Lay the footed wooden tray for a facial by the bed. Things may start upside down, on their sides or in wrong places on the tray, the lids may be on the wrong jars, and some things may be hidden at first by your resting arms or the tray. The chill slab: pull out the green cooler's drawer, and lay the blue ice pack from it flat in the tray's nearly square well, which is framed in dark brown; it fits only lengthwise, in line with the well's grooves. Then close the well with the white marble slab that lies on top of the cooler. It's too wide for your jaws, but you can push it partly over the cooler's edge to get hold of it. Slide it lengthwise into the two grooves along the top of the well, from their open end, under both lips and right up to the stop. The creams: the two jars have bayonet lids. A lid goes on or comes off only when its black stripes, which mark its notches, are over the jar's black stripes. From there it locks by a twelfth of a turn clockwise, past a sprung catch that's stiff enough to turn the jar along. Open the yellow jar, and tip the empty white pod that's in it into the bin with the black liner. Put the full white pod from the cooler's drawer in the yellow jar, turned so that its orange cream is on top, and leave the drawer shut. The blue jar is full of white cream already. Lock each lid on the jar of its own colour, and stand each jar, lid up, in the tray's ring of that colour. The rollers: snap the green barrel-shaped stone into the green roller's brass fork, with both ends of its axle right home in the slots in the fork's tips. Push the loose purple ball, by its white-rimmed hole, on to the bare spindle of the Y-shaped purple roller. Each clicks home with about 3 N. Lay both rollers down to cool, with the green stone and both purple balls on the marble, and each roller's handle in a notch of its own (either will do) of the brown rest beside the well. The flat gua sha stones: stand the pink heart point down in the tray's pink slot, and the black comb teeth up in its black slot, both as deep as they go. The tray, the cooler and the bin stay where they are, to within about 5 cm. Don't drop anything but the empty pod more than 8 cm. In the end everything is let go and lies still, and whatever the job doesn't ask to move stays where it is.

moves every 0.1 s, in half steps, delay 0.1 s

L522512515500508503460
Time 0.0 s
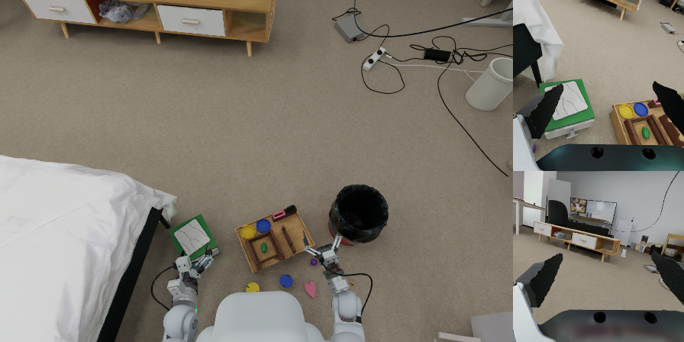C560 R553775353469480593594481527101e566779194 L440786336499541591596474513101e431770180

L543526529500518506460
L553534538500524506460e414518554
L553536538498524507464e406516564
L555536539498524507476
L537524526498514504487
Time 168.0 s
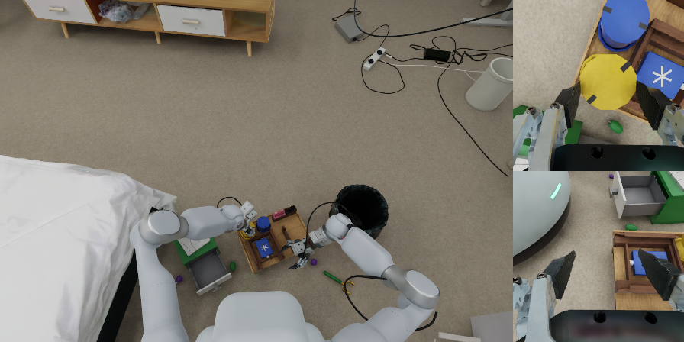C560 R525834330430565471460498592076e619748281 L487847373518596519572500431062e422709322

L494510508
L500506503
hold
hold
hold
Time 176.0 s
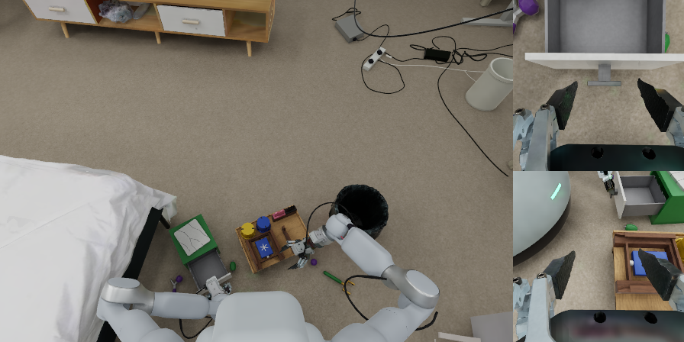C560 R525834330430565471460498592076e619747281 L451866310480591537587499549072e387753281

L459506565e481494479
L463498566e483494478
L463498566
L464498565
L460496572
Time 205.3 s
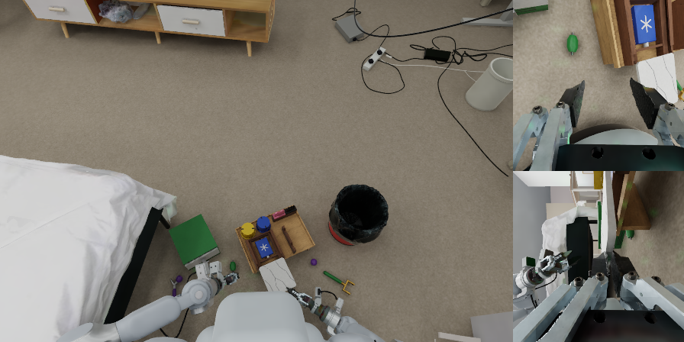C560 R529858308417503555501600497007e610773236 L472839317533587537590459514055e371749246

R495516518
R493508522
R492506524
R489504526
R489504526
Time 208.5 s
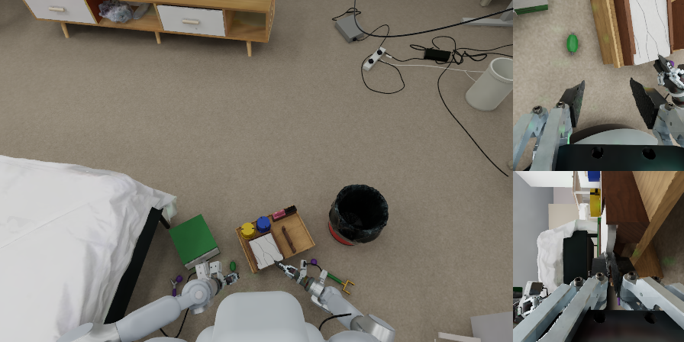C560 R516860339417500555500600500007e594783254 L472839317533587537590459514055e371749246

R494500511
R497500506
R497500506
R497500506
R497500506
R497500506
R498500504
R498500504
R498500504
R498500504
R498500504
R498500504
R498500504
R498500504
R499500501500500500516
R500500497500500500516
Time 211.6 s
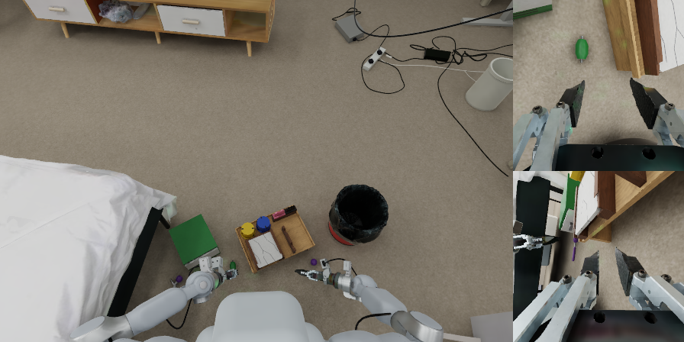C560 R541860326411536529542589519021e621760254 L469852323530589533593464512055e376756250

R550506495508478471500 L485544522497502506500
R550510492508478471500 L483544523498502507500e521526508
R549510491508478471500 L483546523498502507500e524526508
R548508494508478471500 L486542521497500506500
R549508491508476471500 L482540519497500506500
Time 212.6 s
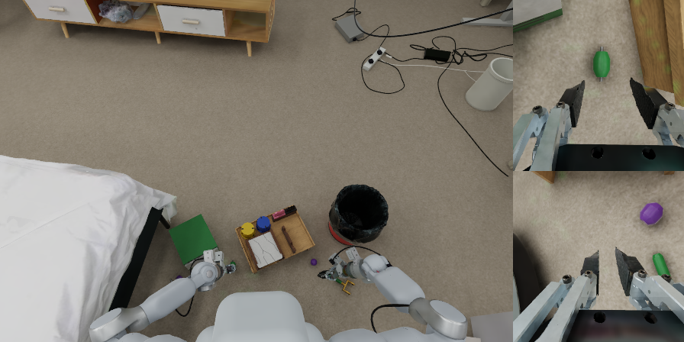C560 R570868323441581505569547554021e631742259 L465872333524593528596473509055e385765257

R549510491508478471500 L493508504
R547508489508476471500 L496502501
R547510489508478471500 Le495490513
R546510491507478469500 Le495490513
R542508489505478473500 L494500503
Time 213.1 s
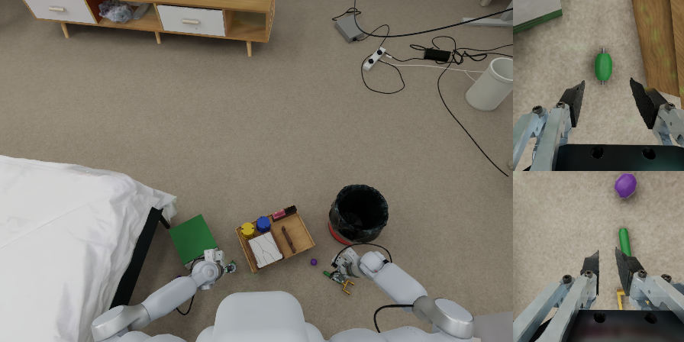C560 R582871322463593503568525569021e633737260 L465873333523593528596473508055e385765259

R522502494503486486500
R523504493503490486500
R526506493504488483500
R522506491503488486500
R517504492503490489500
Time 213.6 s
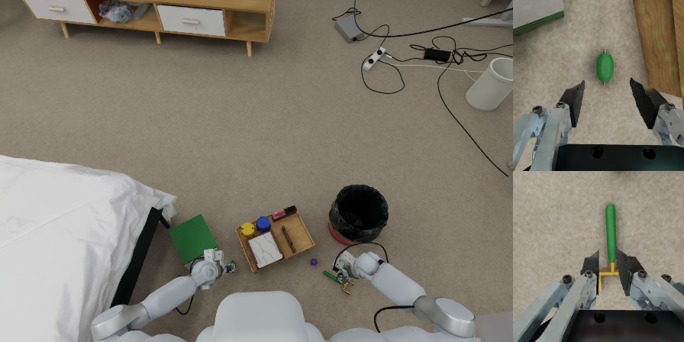C560 R592873320482598503560508580021e633736260 L464873333523593528596474508055e385764259

R512502492500494492500
R509502495500496494500e501490510 Le497492511
R511502498502494493500e501490510 Le497492511
R514502495500492492500
R513502494500494492500
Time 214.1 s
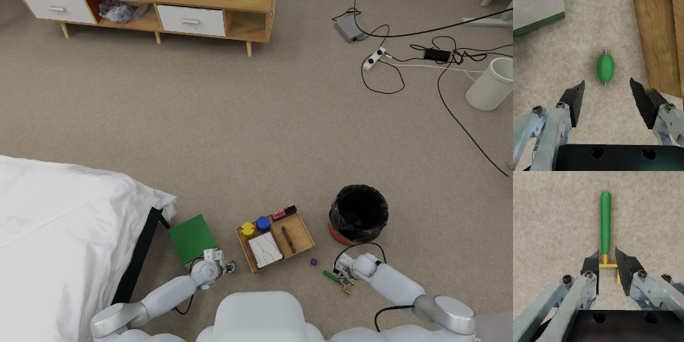C560 R595874320490599504556502583021e633734261 L464873334523593528596474508055e385763260

R509502495500496494500
R502502493
R499500496
hold
hold
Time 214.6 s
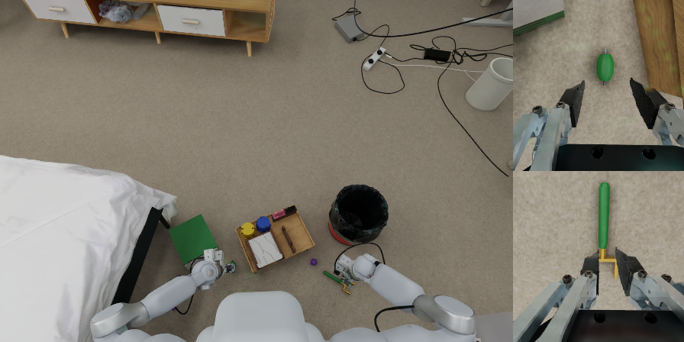C560 R597874319493600504554500584021e633734261 L464873333523593528596474508055e385763260

hold
hold
R497524500500500500524 L505522506
R496542501500500500524 L508540512
R496536496500500500517 L507534507
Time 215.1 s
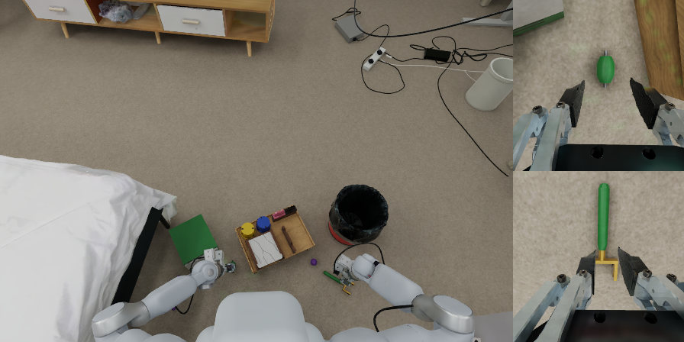C560 R596876320493600505554500584034e633736262 L464876334523593528596474508055e386764261

R500532494500500500505 L502528509
R500532500 L507526510
R497532497 L508526509
R500522497 L505520506
R500518497 L503516506
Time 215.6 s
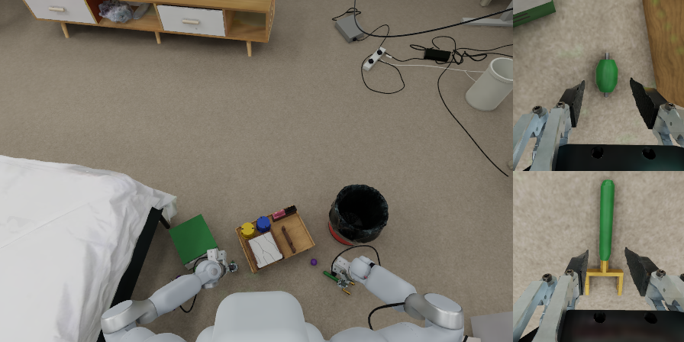C560 R596884320493600505554500584045e630741264 L466883336523593528596474508055e390768263

R499518499e494504514 L505514506
R499518499e494504517 L505514506
R501516501 L505514506
R500514503 L504516504
R499512501 L503512503
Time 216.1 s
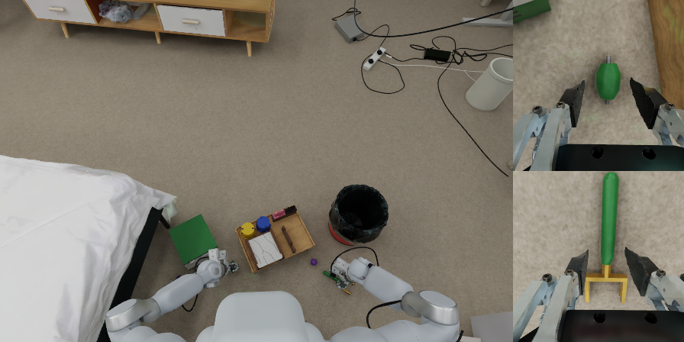C560 R596888320493600505554500584045e629742266 L467886337523593528596474509055e392769264

R499506501 L501506501
R499504499
L504500502
L504498502
hold
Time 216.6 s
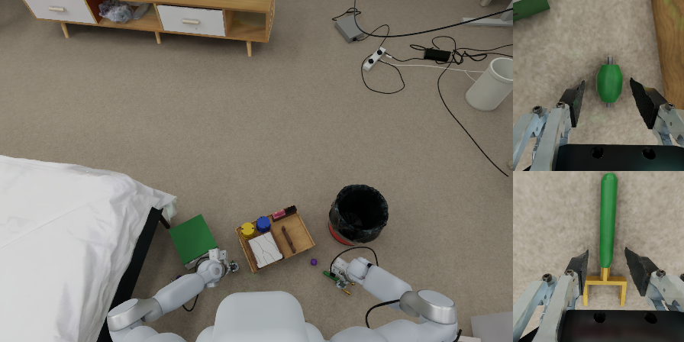C560 R596889320493600505554500584045e628743267 L467887338523593528596474508055e393770265

hold
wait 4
R500500500500500500460 L501500499500502500460
R500500500500500500460 L501500499500502500460
R500500500500500500466 L501500499500500500460
R500500500500500500485 L500500500500500500471
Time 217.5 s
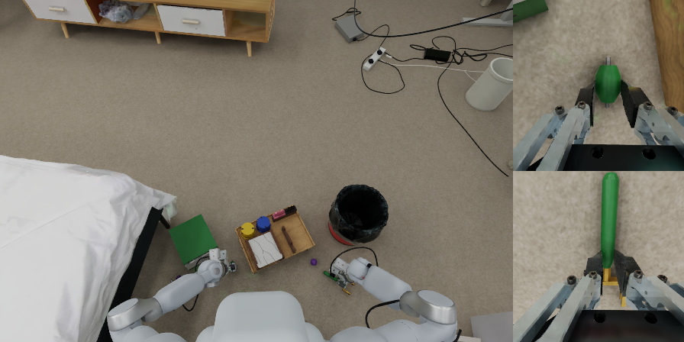C560 R595889320493600505554500584016e628743267 L467887338523593528596474508030e393770265

R500500500500500500485 L500500500500500500471
R500500500500500500485 L500502500500500500471
R500470500500502500490 L501486499
R497440500 L501470499
R483430511500518503490 L503460500
R461436519498532507490 L501458504
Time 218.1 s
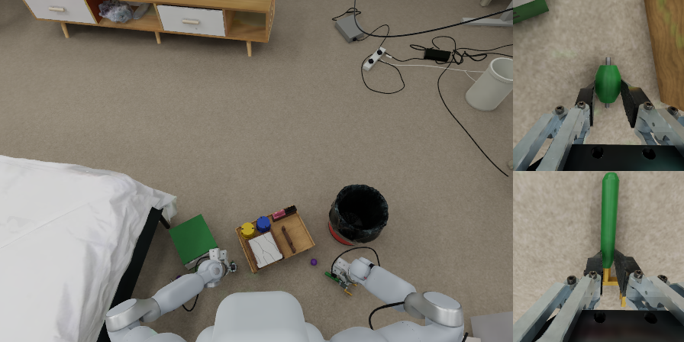C560 R596883318493600504557501582016e630740265 L467884337523593528596474508030e392769264

R454452518498536510490 L513452499503500494490
R460464515497536508490 L522446494506498492490
R463470512495538507490e503492503 L526444487508498490490
R460470515498538507490e502484514 L529446482506498489490
R464470514498534507490 L532450482506498489490
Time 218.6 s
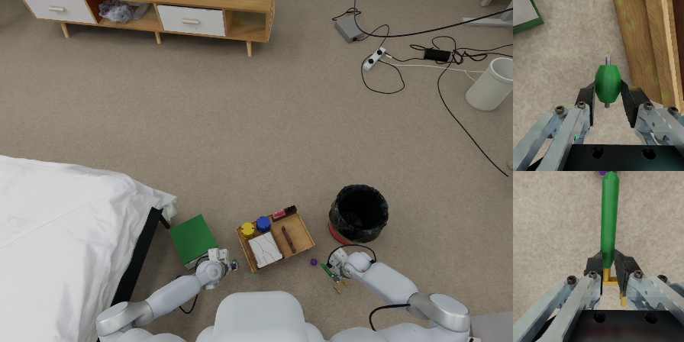C560 R585873322487599504581508558016e632737263 L471872336527591532595469508030e387765261

R464470511497534506490 L536452480508498488490
R463470512495536507490 L539454478509498486490
R461470514497534508490 L536454478509498486490
R462470515498536507490 L539456478509498486490
R460470512498538507490e501488510 L539456478509496486490e496504466
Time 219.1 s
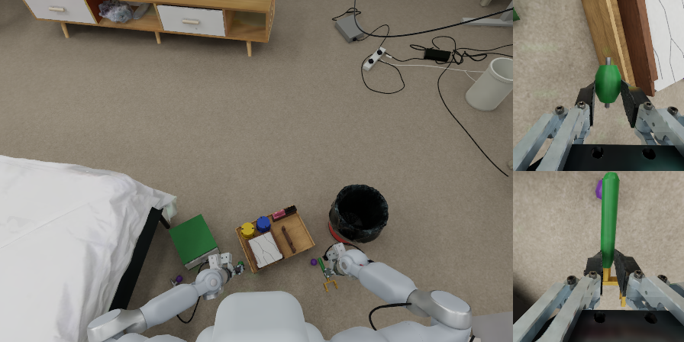C560 R576866324483598505595515527016e632735265 L480860332536584540590458507030e383763255

R457470512497536508490e501486516 L541458476509496486490e497506464
R463470512497534506490 L541458476509496486490
R462470515497536506490 L542460475511498485490
R457468515497536508490 L544462474511498485490
R457468515498536510490 L541466471511498485490
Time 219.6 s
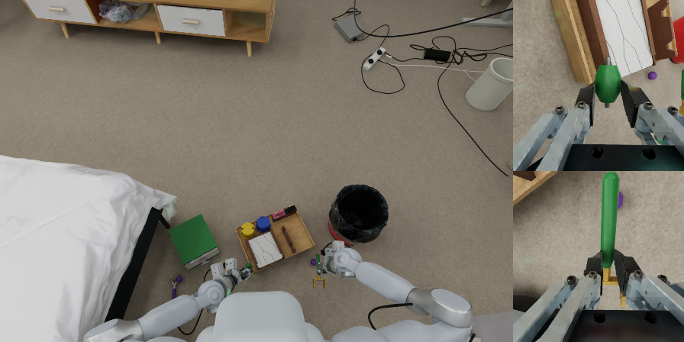C560 R566860326479598508597521492016e632734266 L490849327545575549584446505030e382764249

R457470512497536508490 L544466471511498485490
R457470512497536508490 L544472471511496485490
R455470514500534508490 L547474471509496483490
R457470512498536507490 L550476468509498483490
R456470511497536508490 L548476470511498485490
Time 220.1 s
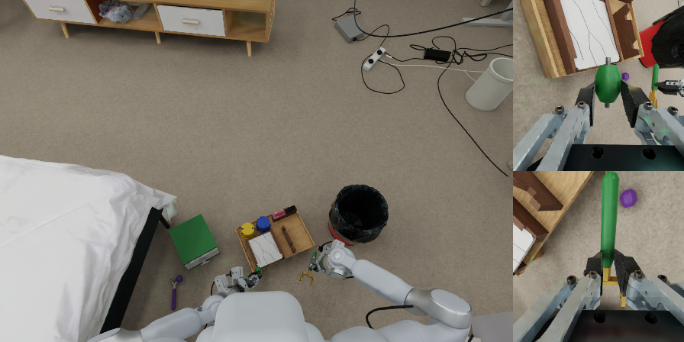C560 R558854328477596512589526462016e632735266 L500842322552564557577436502030e383766243

R454468512498536510490 L540484472509498486490e517520468
R457468512497536508490 L532492476506498489490e517518468
R456468511497534508490 L525498483505496490490
R455468514498536510490 L526496484506496489490
R457470512497536508490 L516502488503498494490
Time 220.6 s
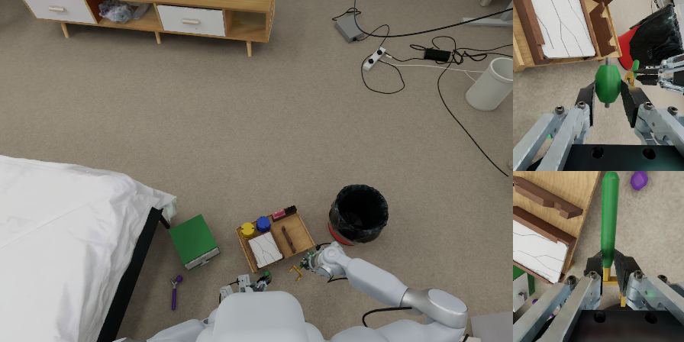C560 R547847331475595517566530431016e630738267 L510836317558551564568427497030e387770237

R458470511498532507490 L503508492
R468478510500520506490 L497504500
R476482506500516506490
R480482508498520504490e491530487
R476480509500518506490e488538484
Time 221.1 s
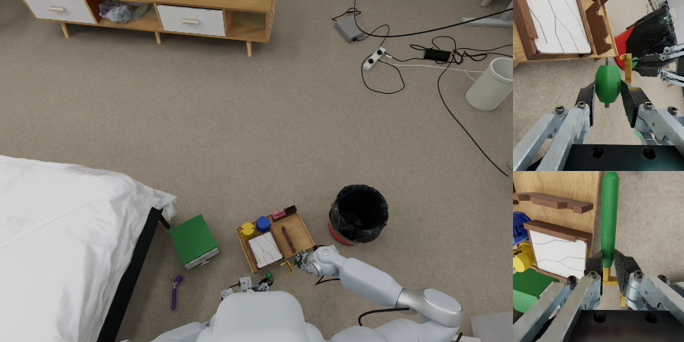C560 R540842332476595521546530416016e628742268 L512837315558550564567426497030e388771236

R477484507500514506490
R488488508500508503490
R488488508501508501490
R488488508501512501490e488530484
R483486505501512504490e485538478
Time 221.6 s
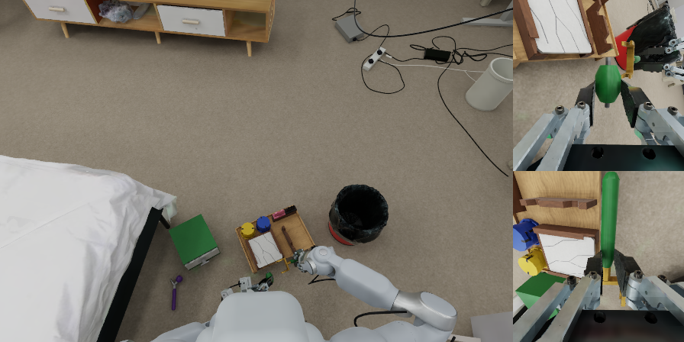C560 R537840333476595522536530412016e627747266 L512837315558550564567426497030e388771236

R483486505500512506490
R490490507500506503490
R494492508e494510497
R498494507
R500496506
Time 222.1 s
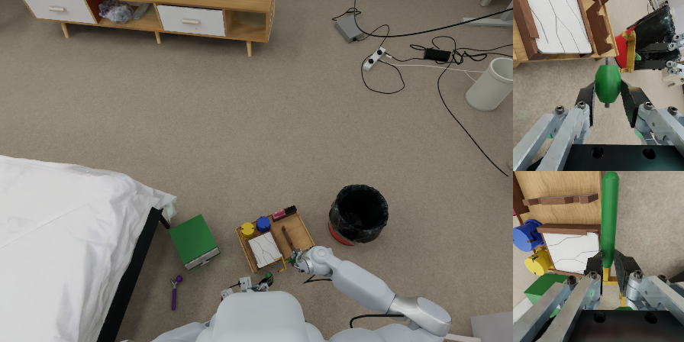C560 R535839333476594523529530409016e624752263 L512837315558550564567426497030e388771236

R500496506
R500496506
R500496506
R500498503
hold
hold
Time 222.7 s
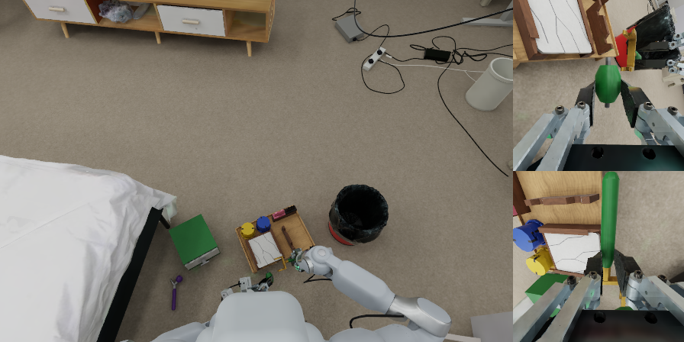C560 R535838334476594523529530409016e624753263 L512837315558550564567426497030e388771236

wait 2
L504492516
L509486530
L511480542
L511480536501502499490
L509484530
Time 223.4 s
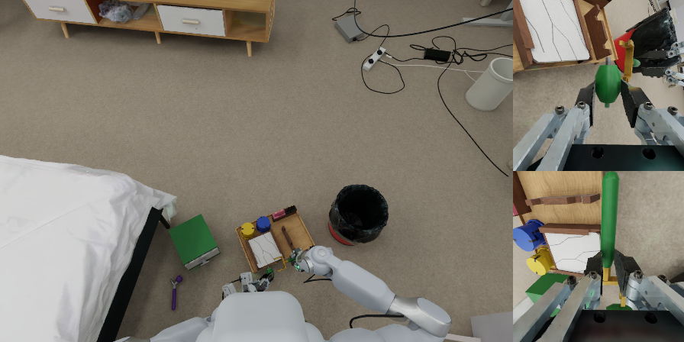C560 R534838334476594524529530409016e624753263 L513835320558550564567426497030e389772238

L507488526
L506490519
L504494510
L507496510
L511496512
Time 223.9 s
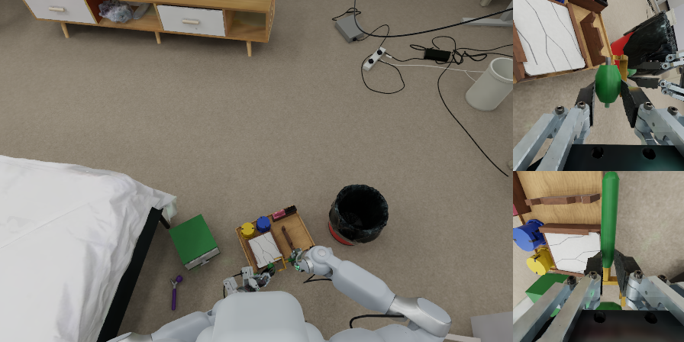C560 R534838334476594524529530409016e624753263 L514833324559550564567426497030e390773241

L512496513
L512498513
L508498509
L504498504
hold
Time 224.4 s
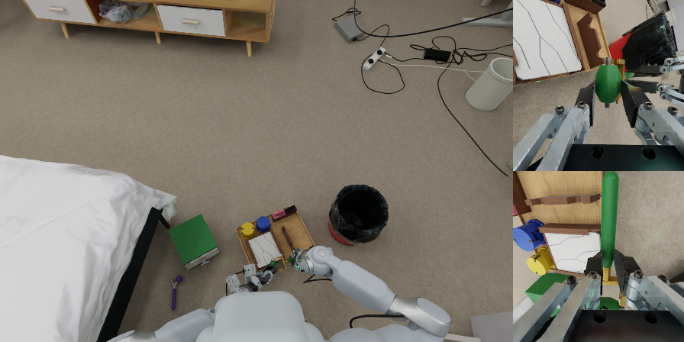C560 R534838334476594524529530409016e624753263 L516833327559550564567426496030e392775242

hold
L508500503
L513502505
L517502506
L517504504
L518504505
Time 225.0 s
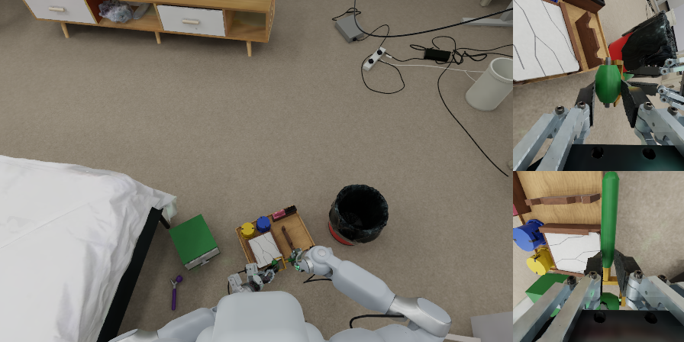C560 R534838334476594524529530409016e624753263 L519833328559550564567426497030e394776243

L515504505
L513502505
L511504503
L514504503
L514504503
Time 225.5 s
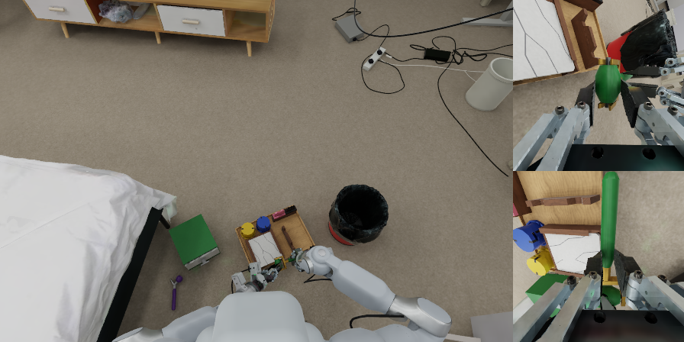C560 R535838334476594524529530409016e624753263 L522834329559550564567426497030e397778244

L510502502
R496498498 L506500500
R494498497
R494498497
R494498497
R494498497
R494498497
R494498497
R494498497
R494498497
R494498497
R494498497
R494498497
R494498497 L503500497501502499515
R494498497 L503500497501502499515
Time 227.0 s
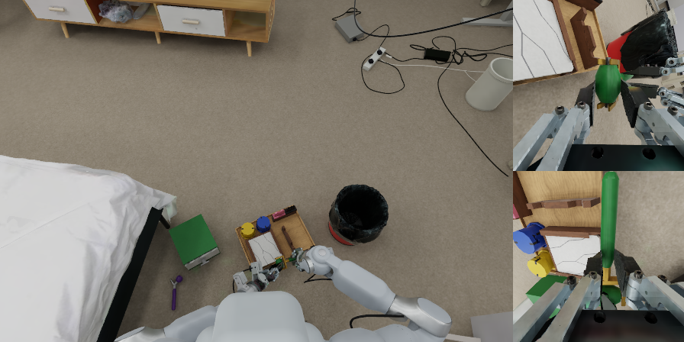C560 R536838334477594524529530409016e624753263 L523834329558550564567426497030e398779245

R496498498 L503500497501500501513
R510502505
R510504505 L504498499
R506502503
R504502502
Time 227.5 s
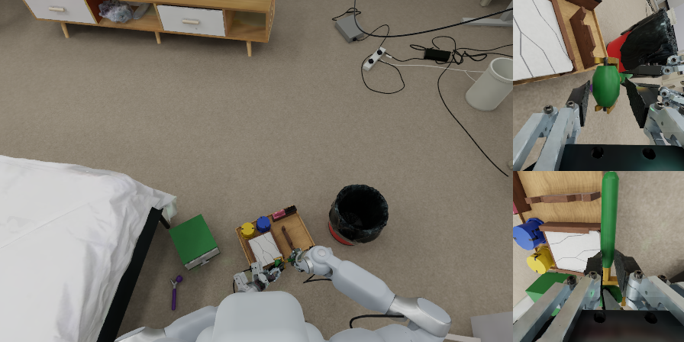C560 R534838334475594523529530409016e624753263 L523835329558550564567426496043e398779245

L481486482
L463472463
L444488462493502504500
Re491522481 L436504472488504508500
Re488528478 L427510482487504512500
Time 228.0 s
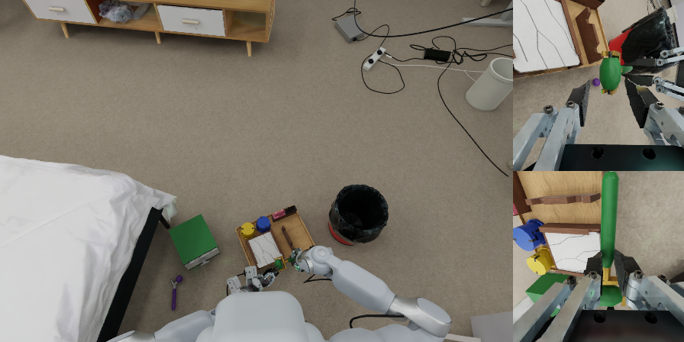C560 R534838334476594524529530409016e624753263 L517832324559551563568427497043e392774242

R494500500 L455504489491502508500
R495502518499500496490 L456508497493502507500e476476489
R490508534496498490490 L444520492487504509500e471468489
R482510543496498490490e450546537 L424528494484504512500
R489508532497500494490e462536521 L449514498490504509500
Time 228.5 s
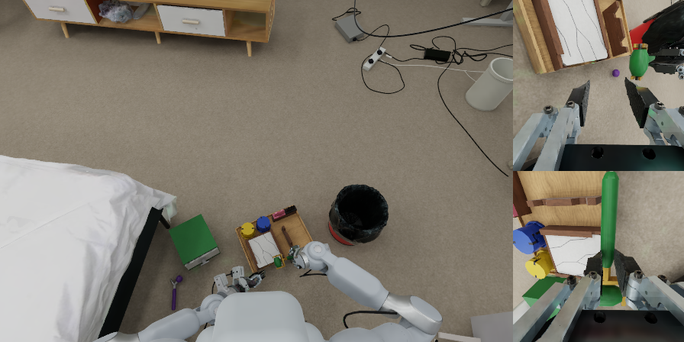C560 R534839337479595522531528409016e620758265 L503836320556563554574432502043e383765240

R485512540493500493490 L449514500491504511500
R485516557492498485490 L442518493487504509500
R474518570491498484490 L425524498485504513500
R484516545493498490490 L449518500491502511500
R485516546495498488490 L448518502492502510500e489482494
